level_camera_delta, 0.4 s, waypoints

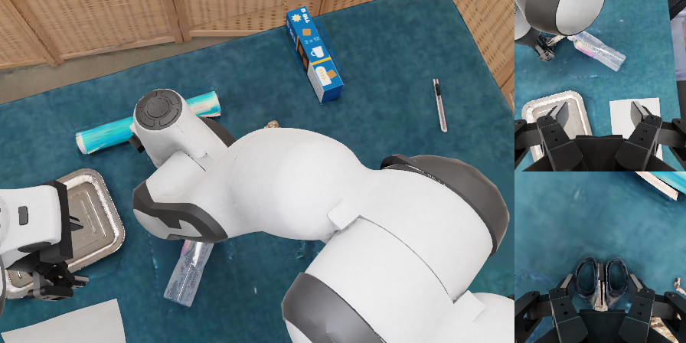R -140 973 331, 0 100 2, 71 -1 71, 60. L -259 725 134, 25 97 4, 21 -1 -98, 72. Camera 995, 0 94 34, 100 0 0

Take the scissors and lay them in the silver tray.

R505458502497498499460 L503517523503501488499
